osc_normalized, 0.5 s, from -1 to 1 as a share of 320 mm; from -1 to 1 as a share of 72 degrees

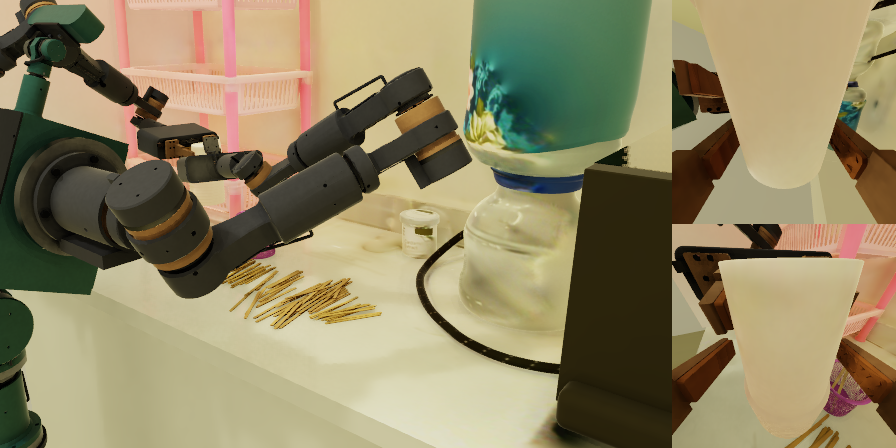R 368 -28 227, 42 88 -21, 90 -43 0, 72. L 375 -15 255, -17 -98 -9, 99 -17 0, 53. Camera -438 -1005 507, 74 59 -31, 62 -78 0

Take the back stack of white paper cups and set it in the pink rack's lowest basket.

[0.057, -0.307, -0.026, -0.012, 0.022, -0.143, -1.00, 0.011, 0.054, 0.000, 0.000, 0.001, 0.078, -0.38]
